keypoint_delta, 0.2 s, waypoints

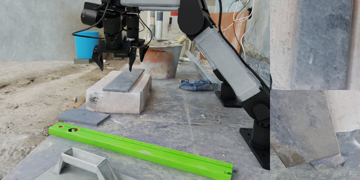R -12 157 1153, -2 99 12, -89 -7 46, 97. L -65 147 834, 3 90 43, 100 0 -8, 98. Camera 305, 0 27 96, 100 0 0

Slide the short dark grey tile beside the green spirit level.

R495506515481504472508495525 L497496480502488526494507483
